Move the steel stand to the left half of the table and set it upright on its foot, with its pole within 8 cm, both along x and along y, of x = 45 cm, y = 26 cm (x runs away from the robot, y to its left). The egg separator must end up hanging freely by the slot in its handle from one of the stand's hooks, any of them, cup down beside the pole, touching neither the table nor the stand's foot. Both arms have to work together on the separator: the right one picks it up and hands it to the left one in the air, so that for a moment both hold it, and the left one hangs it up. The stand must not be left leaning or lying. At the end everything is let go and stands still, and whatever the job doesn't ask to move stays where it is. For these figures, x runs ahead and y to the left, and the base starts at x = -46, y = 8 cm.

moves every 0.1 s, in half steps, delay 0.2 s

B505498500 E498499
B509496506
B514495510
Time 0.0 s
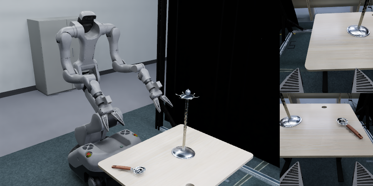C520 R462716662549566444426498433119e374654778 L552713735552566445425504434119e463653851 E500533

B518493511
B519492513
B520491513
B520491513
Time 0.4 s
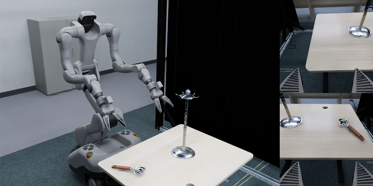C520 R465716660550566445427498432119e375654775 L554713735552566446426504433119e464653849 E500533

B520491513
B520491513
B520491513
B520490513
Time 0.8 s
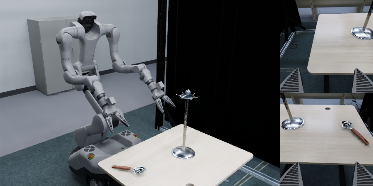C520 R471716657551566446429498430119e377654769 L558713734554566447428504431119e464653846 E500533

B520490512
B520490512
B520491513
B520491513
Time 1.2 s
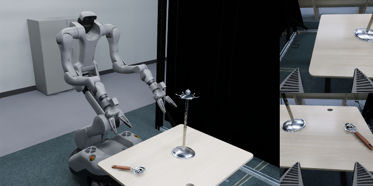C520 R476716653553567447430498428119e380654763 L561713732555566449429504429119e464653843 E500533

B520491513
B520491513
B520490513
B520490513
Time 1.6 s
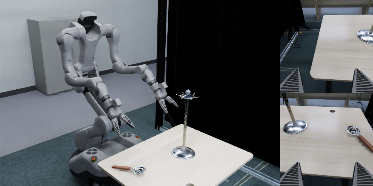C520 R481716650554567449432498426119e382654757 L564713731556566450431504428119e465653839 E500533

B520490513
B520491513
B520491513
B520491513
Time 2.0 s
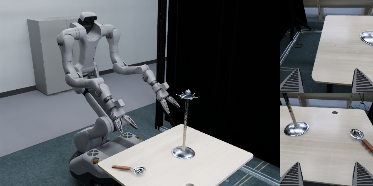C520 R487716647556567450434498425119e385654752 L567713731558566452433504426119e465653836 E500533

B520491512
B520490512
B520490512
B519490513
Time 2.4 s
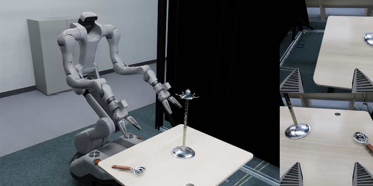C520 R492716645557567451436498423119e387654747 L570713730559566453435504424119e466653832 E500533

B520491513
B519491513
B520491513
B520491513
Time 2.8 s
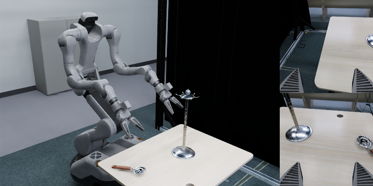C520 R498716642558567453438498421119e391654741 L574713729560566455437504422119e467653829 E500533

B520491513
B520490513
B520490513
B519490513
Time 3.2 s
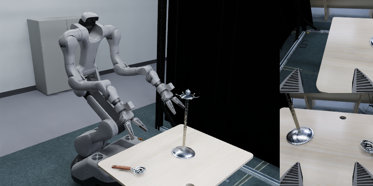C520 R504716639559567454440498420119e394654735 L578713728561566456439504421119e468653825 E500533

B519490513
B519491513
B519491513
B520491513
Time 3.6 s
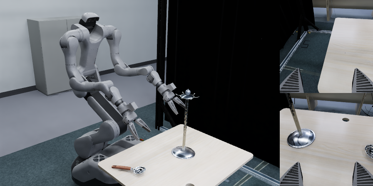C520 R508716637560567456442498418119e397654731 L581713728562566458441504419119e468653822 E500533

B520491512
B520490512
B520490513
B520490513
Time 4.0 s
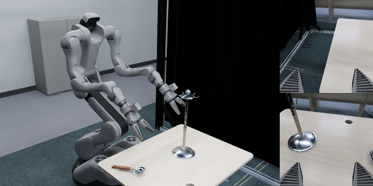C520 R515716635561567458445498417119e401654725 L584713728563566460443504418119e470653818 E500533

B519490513
B519491513
B515492509
B510494505
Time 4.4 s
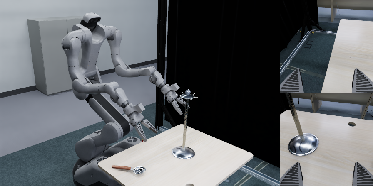C520 R520716633562567459446498416119e404654721 L587713727564566461445504416119e471653816 E500533

B506496502
hold
hold
hold
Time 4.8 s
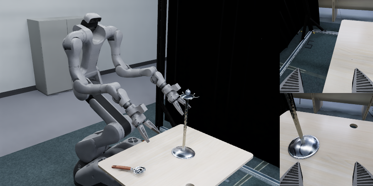C520 R523716631563567460447498415119e406654718 L589713726565566462446504416119e472653812 E500533

L498480456496506498500e508498487
L485430345485520491500e528488455
L460362223474536481500e549474418
L472396311481524486500e535480441
L456368297479528483500e540470433
